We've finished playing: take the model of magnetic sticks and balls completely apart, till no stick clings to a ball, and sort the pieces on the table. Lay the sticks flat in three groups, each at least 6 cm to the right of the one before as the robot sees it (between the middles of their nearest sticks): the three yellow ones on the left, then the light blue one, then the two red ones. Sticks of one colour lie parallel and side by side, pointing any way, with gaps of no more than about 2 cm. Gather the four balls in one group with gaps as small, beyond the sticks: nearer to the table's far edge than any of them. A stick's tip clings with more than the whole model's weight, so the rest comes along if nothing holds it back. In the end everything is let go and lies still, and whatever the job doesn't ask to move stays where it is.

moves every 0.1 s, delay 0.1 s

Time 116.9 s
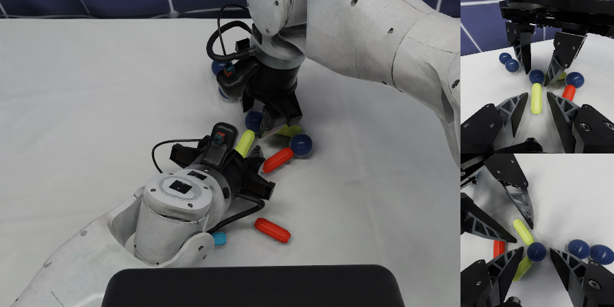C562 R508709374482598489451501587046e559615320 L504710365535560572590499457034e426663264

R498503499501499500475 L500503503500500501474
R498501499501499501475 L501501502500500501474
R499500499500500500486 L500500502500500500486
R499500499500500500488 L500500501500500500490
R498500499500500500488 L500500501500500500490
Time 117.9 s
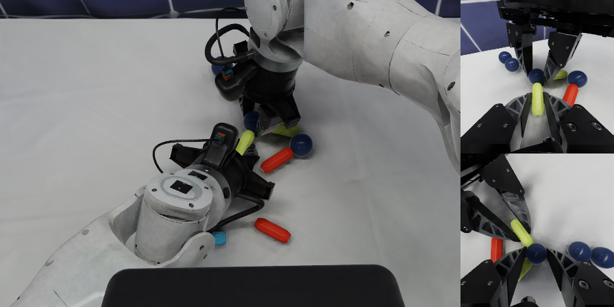C562 R507710374482598490450500587034e559616319 L503710365534560572590500457019e426663264

L499499496
L499497496
L499496497
L499494498
L499495498
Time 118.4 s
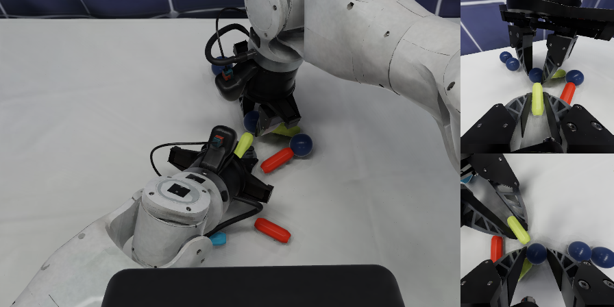C562 R507710374482598490450500587034e559616319 L503709364534560572590500457019e425663263

L499495497
L499496497
L498496498
L498498499
L499500499
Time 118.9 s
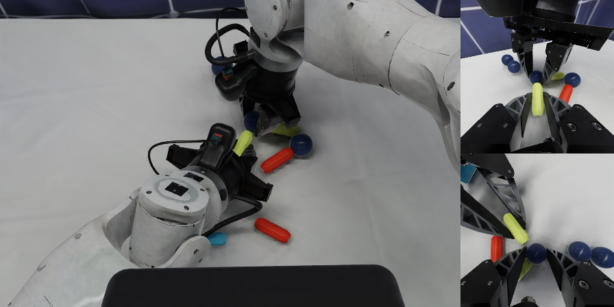C562 R507710374482598490450500587034e559616319 L503707363534560572590500457019e424662263

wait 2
L499495498499504501490
L499488497498508501490
L498483501499509501490
L498488502500506501490
L495491499500506501490
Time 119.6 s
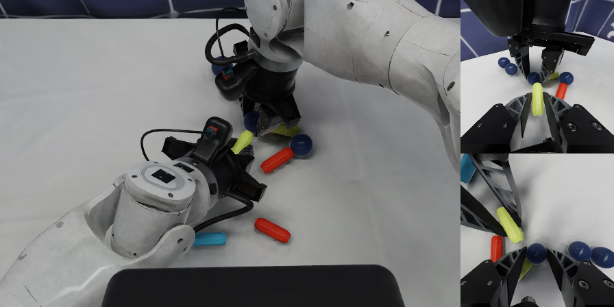C562 R507710374482598490450500587034e559616319 L502703361542563565584500446019e418659265

L493492494498509501490
L489491493498510501490
L489490495499509501490
L489493494500508502490
L490494493500508502490
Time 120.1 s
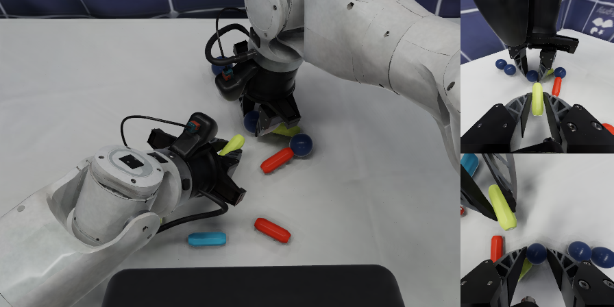C562 R507710374482598490450500587034e559616319 L498700358550566557576499435019e410653267

L490496491499509502490
L489495492499509502490
L490496494500507501490
L490497494500507501490
L490498491499508502490
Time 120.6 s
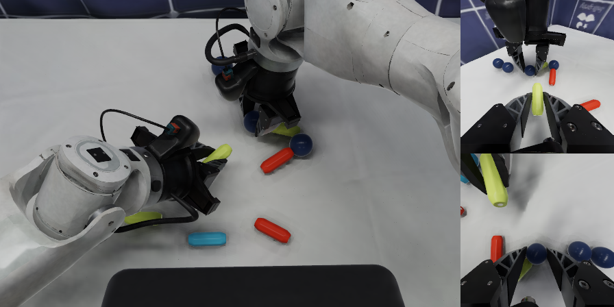C562 R507710374482598490450500587034e559616319 L493699352556568547565499424019e402645267

L489497492500508502490
L489497492500508502490
L490498493499507502490
L491498493500507501490
L490499492500508501490
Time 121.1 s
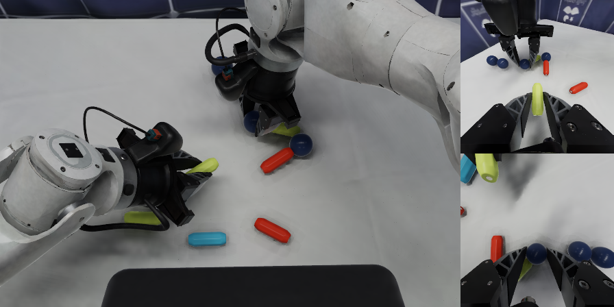C562 R507710374482598490450500587034e559616319 L489698348560570538554499416019e396638267

L488500491499508502490
L487500492500508502490
L489500494500507502490
L489501494499507503490
L489499493500508502490
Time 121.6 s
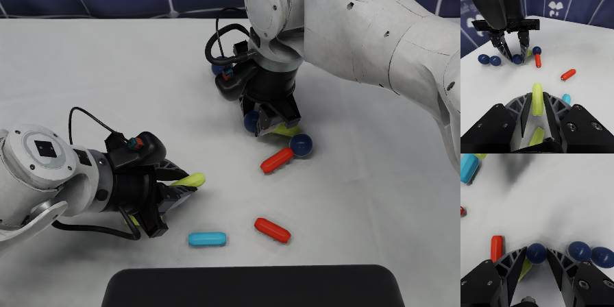C562 R507710374482598490450500587034e559616319 L483698342563573527540499408019e392632267

L487499493500508502490
L487501492500508502490
L489500494500506502490
L489501493500506502490
L489501492500508502490
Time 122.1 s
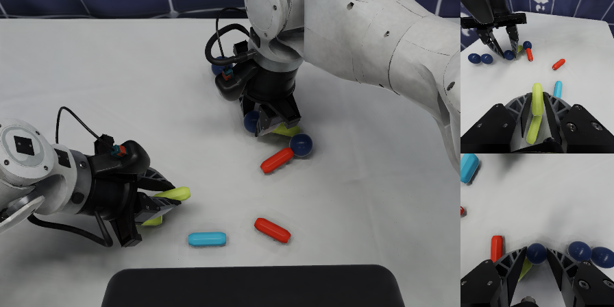C562 R507710374482598490450500587034e559616319 L479697338564575519528500404019e390628267

L487502492499509503490
L487502493500508503490
L489501495500506502490
L490503493500507502490
L489504493500508502490
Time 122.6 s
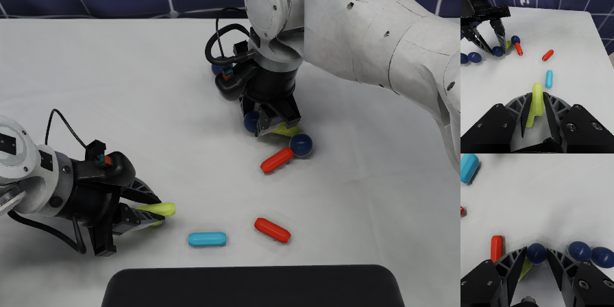C562 R507710374482598490450500587034e559616319 L473699332563577507512500401019e388624267

L488505492500508502490
L487505492500508502490
L490504494500506502490
L494508498500503501490
L497512499500502501490
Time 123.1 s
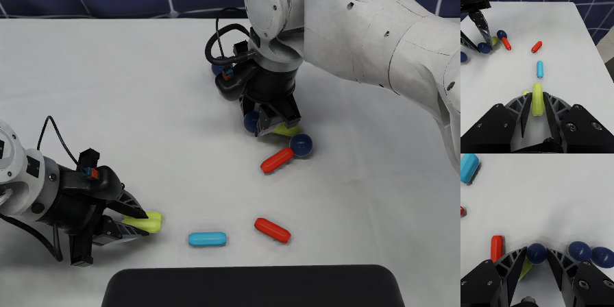C562 R507710374482598490450500587034e559616319 L469701329561579501502500400019e388623267

L497515498
L498515496500502500490
L497516497
L499510498
L500510499
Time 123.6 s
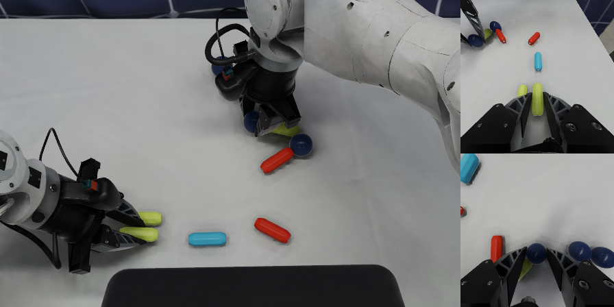C562 R507710374482598490450500587034e559616319 L468707328561579500500500400019e389625267

L501511499
L500509498
R500500500500500500514 L500504499500501500514
R500500500500500500511 L500501500500501500507
R500499500500500500508
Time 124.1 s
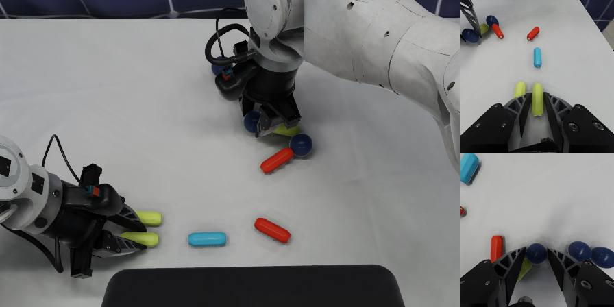C562 R507710374482598490450500587045e559615320 L468710328561579500499500400027e389626267

hold
R500494500 L499494501
R500489500 L497488501
R501488501 L497487501
R501487501 L497487501
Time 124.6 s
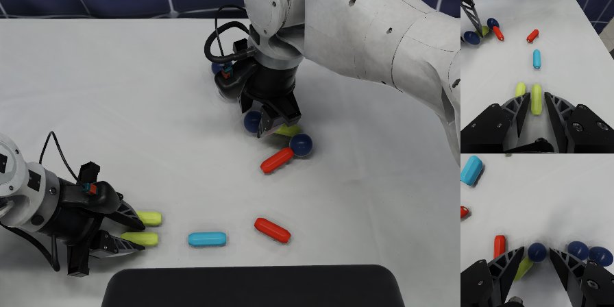C562 R508707374483598490450500587045e560614320 L467707328561579499499500400026e389625267

R501487501 L497486500
R500485502 L496485501
R500485502 L496484501
R500488501 L496488501
R500494501 L498494501
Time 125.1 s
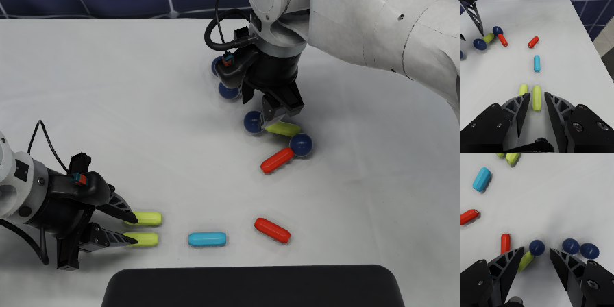C562 R508701374483598490450500587045e562611320 L465701328561579499499500400026e387622266

R500498500 L500498500
hold
hold
R501498499500499501500 L505498503500498499508
R503497498500497501500 L510497506500496498508
R505497498500496500500 L514496507500496497505
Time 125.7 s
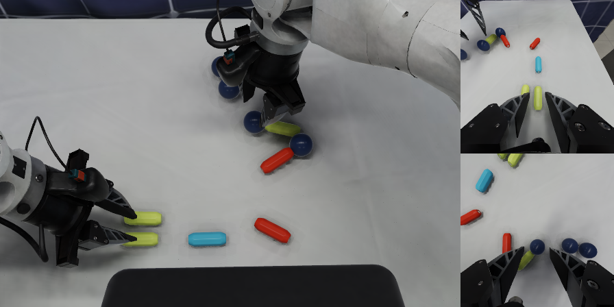C562 R508700373482598489448500586045e563610320 L467700330562579501502500400032e387622266

R506498498500496500500 L515497506500496496500
R505498497500496500500 L514498506500496496500
R506498497500496500500 L513498505500496497500
R504498498 L510499505500496498500
R505499499500497500500 L511499504500497497500
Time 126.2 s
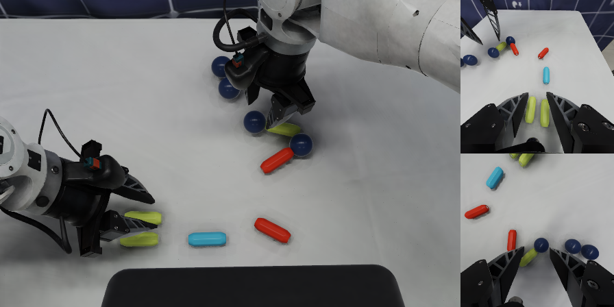C562 R511699372483598488442500582045e565609320 L473699334566575507510501401033e389625267

R505499498500496500500 L513499505500496497500
R506499497500496500500 L514499506500496497500
R506499497500496500500 L514499506500496497500
R506499497500496499500 L514499506500496497500
R506499497500496499500 L514500506500496497500
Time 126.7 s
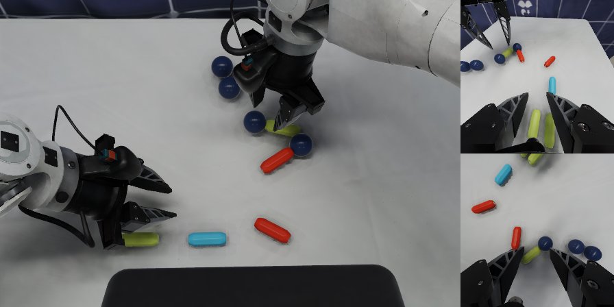C562 R513699371484598487437500578045e567609320 L479698337569572512517501401033e390628268

R505499498500496500500 L514500506500495496500
R504499499 L509500504500496497500
R504500498500497500500 L508501503500497498500
R505500497500496500500 L511501505500496498500
R506501497500496500500 L514501506500496497500
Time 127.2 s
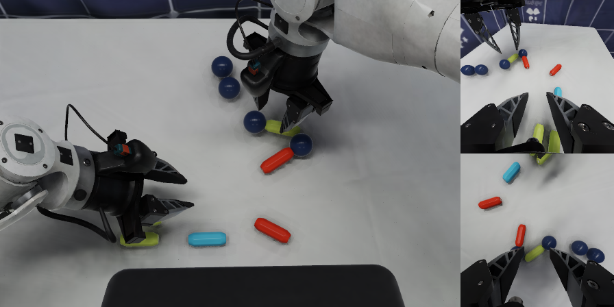C562 R515699370484598486433500574045e569608319 L485697340571568518524501403033e393631269

R506500497500496500500 L514501506500496497500
R506500497500496500500 L513501507500496497500
R506500497501496500500 L513501506500496497500e508514498
R506501497501496499500 L513502506500495497500e509515497
R504500499e501494500 L509502504500496497500
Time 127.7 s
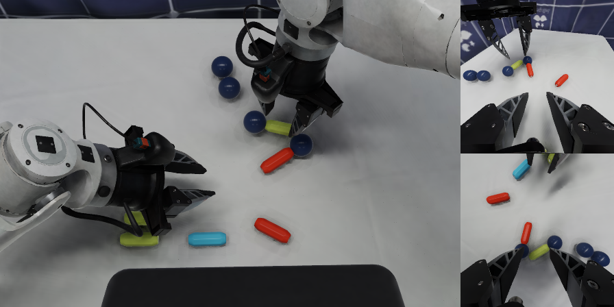C562 R517699368486598485427500569045e571607319 L492697344573564524531500405033e396637270

R504500499500497500500 L509502504500497498500
R503500499500496501500 L511502507501496498500
R503501498500496500500 L514502506501495497500
R505502497500496500500 L513503506500495497500
R505502496500495500500 L513503505500496497500
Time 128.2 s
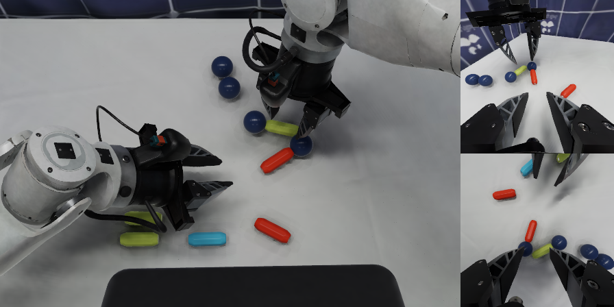C562 R519700367487598484423500564045e572606319 L497698348574560531538500408033e399641270

R505502498500496500500 L512503506501496497500
R504501498500497500500 L512503506501496497500
R504501499500497500500 L509503504500497498500
R504501499 L508502504500497498500
R503502499501498500500 L508503504501497498500
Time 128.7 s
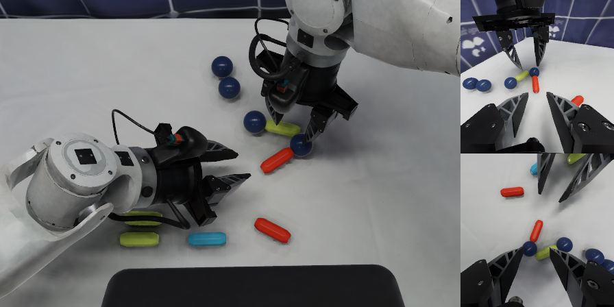C562 R521700366488598483420501559045e573606318 L503698351574556536544500410033e403646270

R503502498501497500500 L508504503501497498500
R502502498500497500500 L507504503500497498500
R503501499 L507504502
R503501500500498500500 L506503502500498499500
R502502499 L505503503501498499500
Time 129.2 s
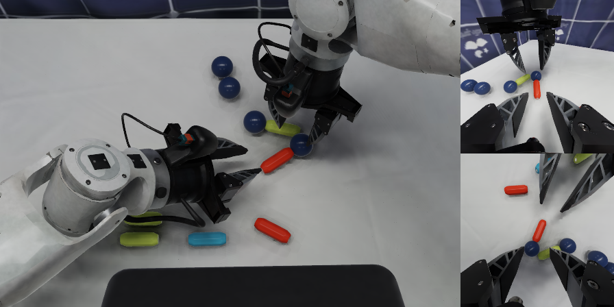C562 R522701365489598483417500556045e573606318 L506699353574554540548500412033e406649270

R502502499500498500500 L505503502500498499500
R502502499 L505503501500498499500
R502502499 L505503501
R502502499500499500500 L504503501500499499500
R501502498500498500500 L504503502500498499500
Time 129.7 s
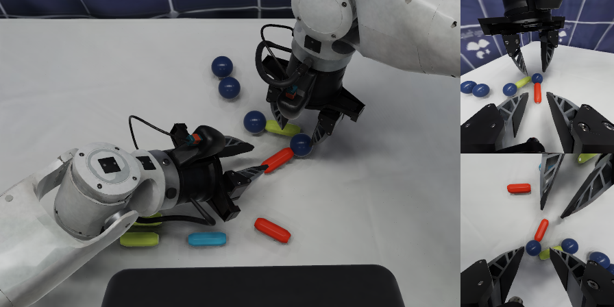C562 R523701365489598483416500554045e574606318 L508700354574552543550500414033e408651270

R501502498 L504503501
R501502498500498501500 L505503501500499499500
R502502499 L504503501501498499500e506507496
R502502499 L504503501e507507495
R502502498500499500500 L505502501500499499500
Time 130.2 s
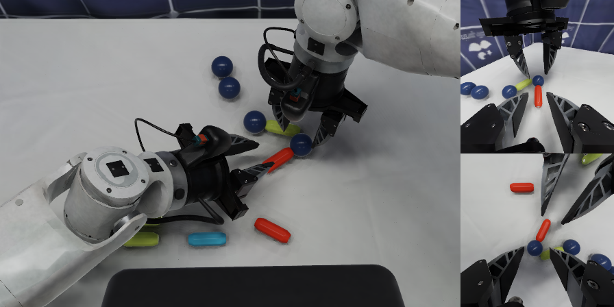C562 R524702365489598482415500552045e574606318 L511700355573550546553501415033e411652269

R501502498 L503502502
L501502501
hold
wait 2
R500505499 L503506501
R500508499 L506510503
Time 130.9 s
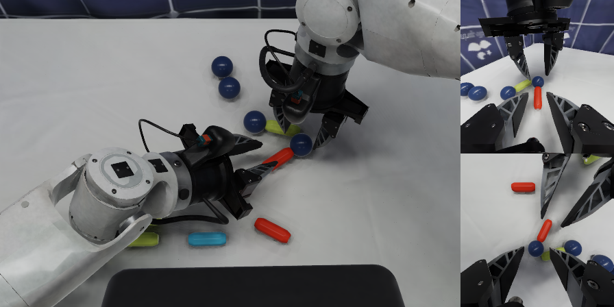C562 R524703364489598482414500551045e574607318 L512701356573550546553500415033e413654270

R501510499 L508513504
R500509500 L507511504
R499509500 L507511503
R499510500 L507511504500499500500
R499509499 L506510504
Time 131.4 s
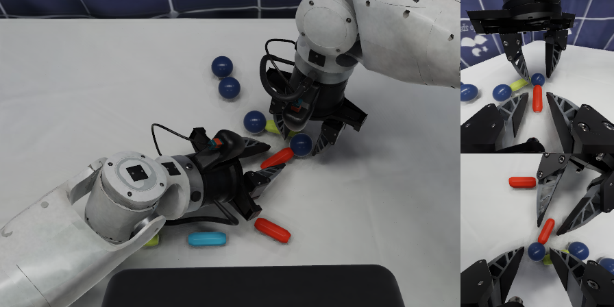C562 R524707364489598482414500551045e573609318 L515707358573550546554500416033e417656271

R499507499 L505508503
R499505500 L504507503
R500503501500499500477 L503504501500500500475
R500501501500499500477 L501501500500500500475
R500500501500500500487 L500500500500500500486
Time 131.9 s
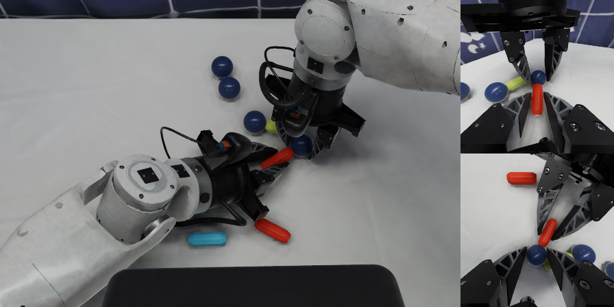C562 R524710363489598482414500550034e573610318 L517710359573550547554500416018e419657272

R500500501500500500488 L500500500500501500491
R500500501500500500488 L500500500500501500491
R500500500500501500488 L500500500500500500491
R502499501 L498500498
R505498503 L496499497
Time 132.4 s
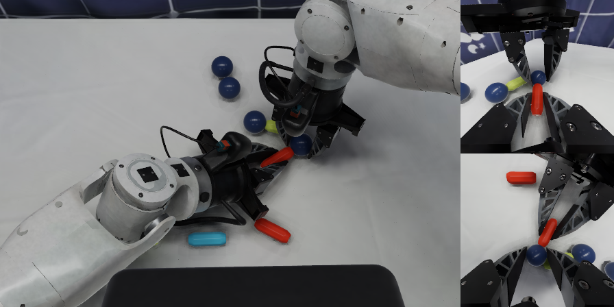C562 R524709363489598482414500551034e573610318 L516710359573550547554500416018e418657272

R506493504 L494495496
R508488505 L494490497
R505486504 L496489498
R502485502 L498488499
R501484501 L498487499
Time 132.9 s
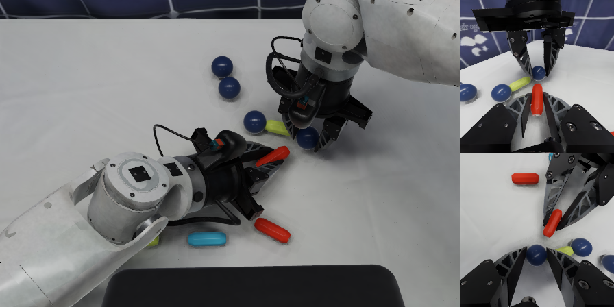C562 R526705365489598482414500551034e574608318 L515706358573550546554500416018e416656271

R500483502 L498485499
R501483502 L498485500
R501484502 L499486500e499501496
R501489502 L499491500e500502496
R500495501 L500497499
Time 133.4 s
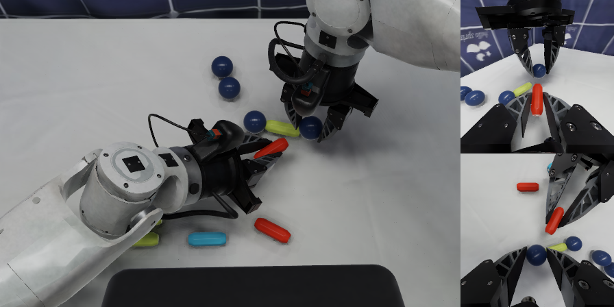C562 R527699365489598482414500551034e576605318 L514700358573550547554500416018e414655270

hold
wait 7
R497498505499506501490 L500498495499505501490
R493497510497513502490 L499496489499510502490
R495499508498510501490 L497496495500507502490
R494501507498509501490 L498497495500507502490
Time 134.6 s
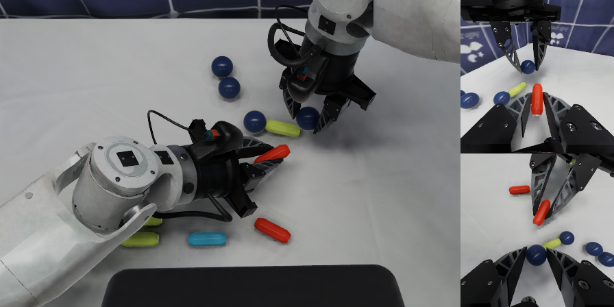C562 R525697368485597481421500561034e575605318 L514699355576552539546499411018e413653272

R493500510497513502490 L499497490499510503490
R494500509498512502490 L497498494500508503490
R493501509498512502490 L497498494500508503490
R492500511497514503490 L497499490500511503490
R494501509498512502490 L496498494500509503490
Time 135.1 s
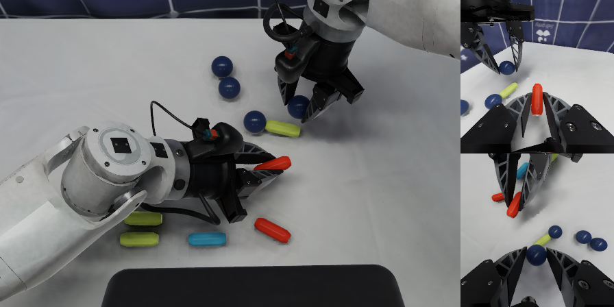C562 R522696373477595481437500578034e571607319 L514698349580555524529499404018e410650275

R493502508498512502490 L496499494500508503490
R492501511498514504490 L497499490500510503490
R494501509499512503490 L497499493500509503490
R494502509499512503490 L496499494500509503490
R492501511498514504490 L496500491500510503490
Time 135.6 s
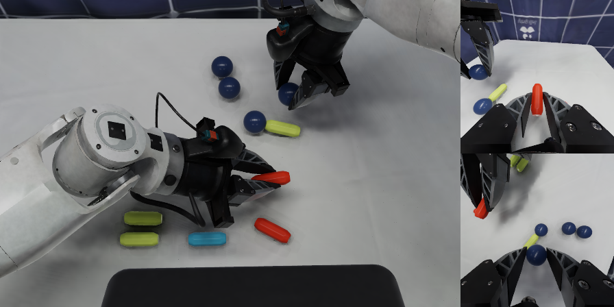C562 R518695378467593485458500591034e569610319 L513697343580559508511499401018e409646280

R494502510499512503490 L497500493501508503490
R493503509499512503490 L497500493501509503490
R492503510499515503490 L497500490500511503490
R494503509499512502490 L496501494501508503490e502499505
R494502509499511503490 L497500493501508503490e503499505
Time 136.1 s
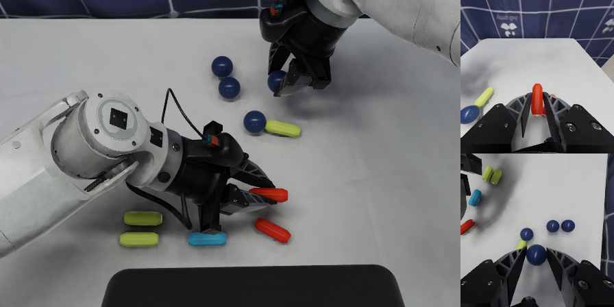C562 R515696383460591492480500598034e568612319 L512697337577564495494500400018e409644284

R493502512500515504490 L499500489500510503490
R494503509500512503490 L499500493501509502490
R495504507499511503490 L499500493501509502490
R493503511500515504490 L498501490501510503490
R495503509500512503490 L499501493501509503490
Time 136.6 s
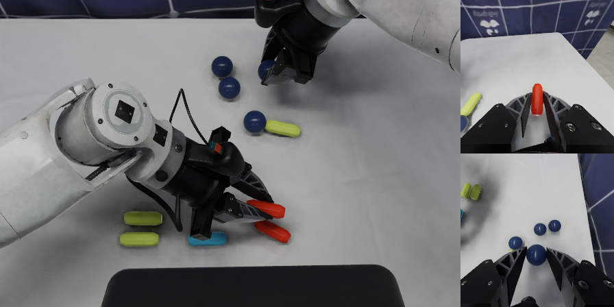C562 R511696389454589502503499600034e569614318 L511697332573566484478500402018e410643286

R495504507500511503490 L498502493501509503490
R494505511500515504490 L498503491501511503490
R495505507500512503490 L499502493501509502490
R495507507500511503490 L499503494502508502490
R494506510501514504490 L498506492502510503490
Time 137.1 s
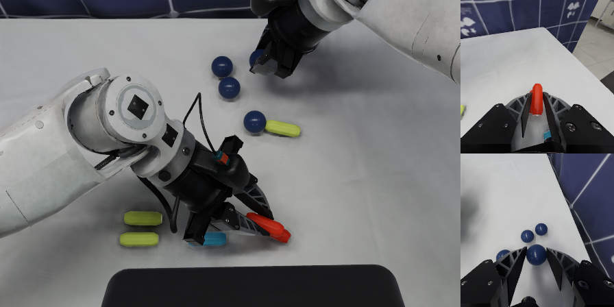C562 R508697395450585515528500596034e570618317 L510699327565570472460500408018e412641290

R495507507501512503490 L499505494501509502490
R496508504500510503490 L500507497501506501490
R496508506501512503490 L499512497501504501490
R496509506501513503490 L499513496501504502490
R496513501500507502490 L499512497500503501490
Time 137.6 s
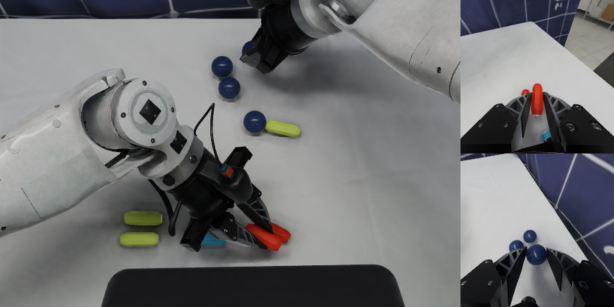C562 R505699399450582527546500589034e571621315 L510703325561572467452500412018e414642292

R498517500500503500490 L500511499
R498518502500503500490 L499511500
R497517502 L500511498
R498513501 L500509498
R498513499e493511497 L500509499
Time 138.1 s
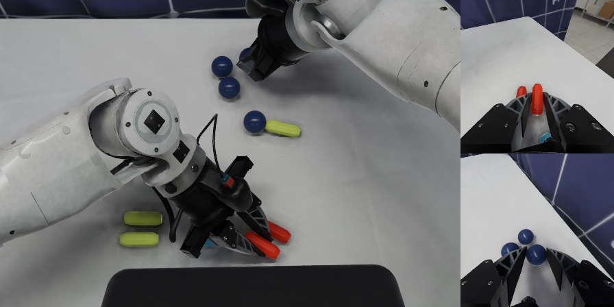C562 R505705400450582529550500586034e569625315 L510708324560572466451500413018e415643292

R499514499e493511497 L500509500
R498513497 L500507500
R499506497500501500514 L500503500500500501514
R499502499500501500509 L500501500500500501508
R500502499500500500506 L500500500500500500505
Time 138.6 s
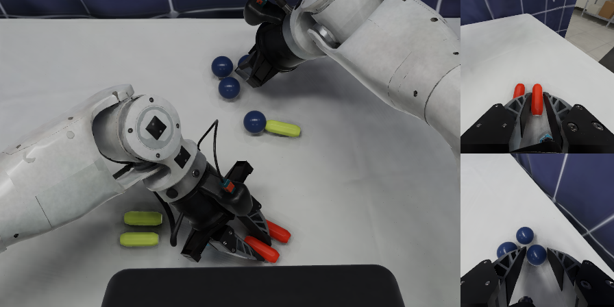C562 R504708399451582529551500586044e567628314 L510710324560572466451500413027e416643292

R501501499
R501496498 L499493501
R503491498 L497488502
R503490500 L496488504
R503488502 L496488504
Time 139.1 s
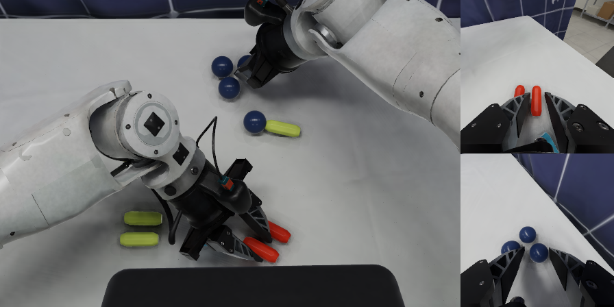C562 R505706398451582529550500586043e569627314 L509707324560572466450500413026e415642292

R503487500 L496486504
R504485501 L496485505
R504485501 L496485504
R503488501 L496488503
R502493501 L498493503e496493504
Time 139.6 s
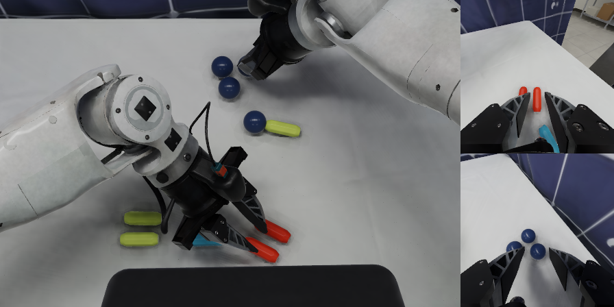C562 R506700398451582529550500586043e573625313 L507701325560572466450500413026e413640293

R501497501 L499498502e498494504
L498500501
hold
hold
hold
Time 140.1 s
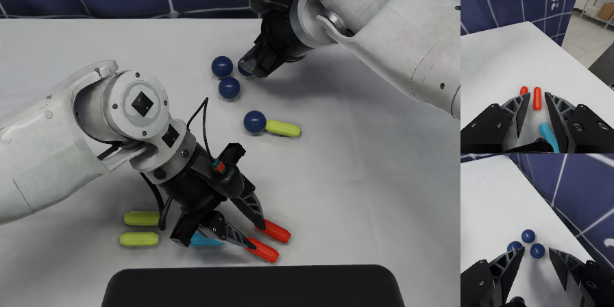C562 R506700398451582529550500586043e574625313 L507700325560572466451500413026e412639293

hold
hold
hold
R502499497500499500490 L500499506500498500521
R504498493500498500490 L500498512500495500521
R505499491500497500494 L500498517500494500513
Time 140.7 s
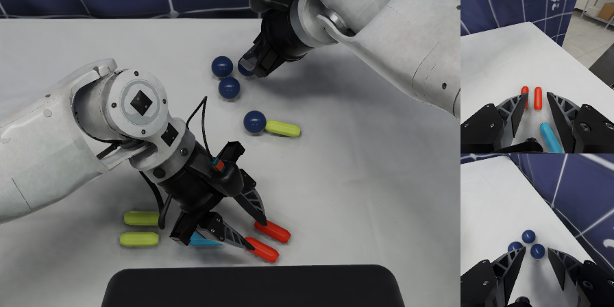C562 R506699397450582529549500587034e575625313 L507700327561572468453500412045e412638293

R506500491500497500500 L500497517500494500500
R506500491500497500500 L501497517500493500500
R505500491500497500500 L501497514500494500500
R505500492500497500500 L500498514500495500500
R504501491500497500500 L501499515500494500500
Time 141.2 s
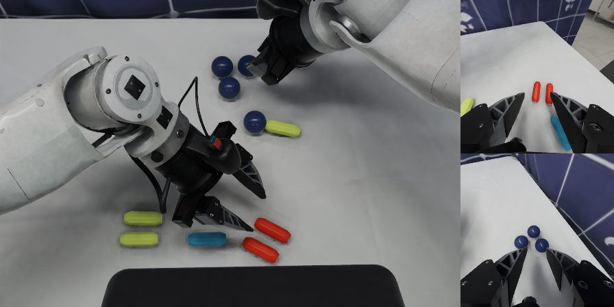C562 R509698393448581526545500589033e580624311 L507698335564572474462500408047e412638294

R505501491500497500500 L501499516500493500500
R505501491500497501500 L501499516500494500500
R505501491500497500500 L500499516500494500500
R505502490500497500500 L500498516500493500500
R504501492500497500500 L500499513500495500500
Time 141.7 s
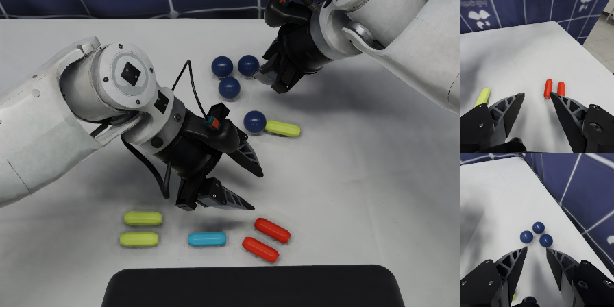C562 R510697389446581524541500591033e584623309 L506698342566572482473500404047e413638295

R505502492499497500500 L501500513499495500500
R504502491499497500500 L501500515499494500500
R505502491500497500500 L501500516500494500500
R505502490501496500500 L500500516500494500500
R506502490500496500500 L500500516500494500500
